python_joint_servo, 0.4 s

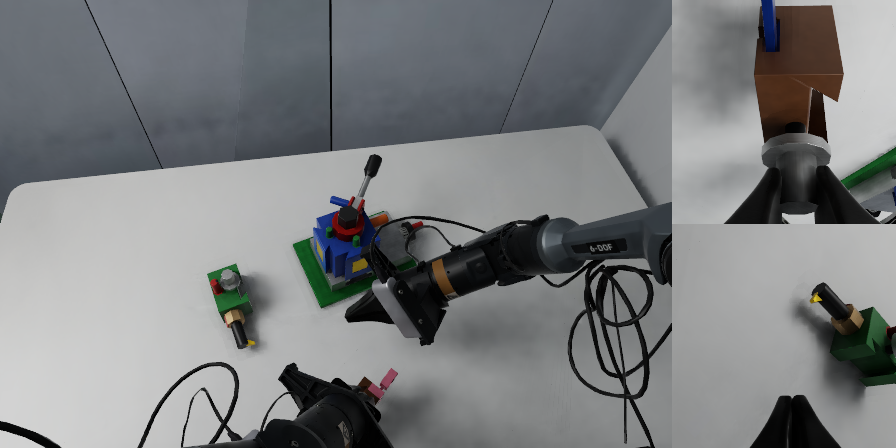R joints 24 114 -46 -88 -47 -21, 262 -13 96, 2 82 -57, 56 47 68, 0. L joints -76 92 -37 65 21 92, 140 1 110, 40 -38 -83, 73 69 3, 17. Camera 10 48 710, 55 -8 -83, -14 -99 0
right.servo_j([0.420, 1.983, -0.810, -1.542, -0.824, -0.361])
right.gripper.move(0.000)
left.servo_j([-1.329, 1.613, -0.652, 1.131, 0.367, 1.610])
left.gripper.move(0.017)

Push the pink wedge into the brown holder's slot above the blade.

left.servo_j([-1.322, 1.671, -0.636, 1.332, 0.322, 1.381])
left.gripper.move(0.000)
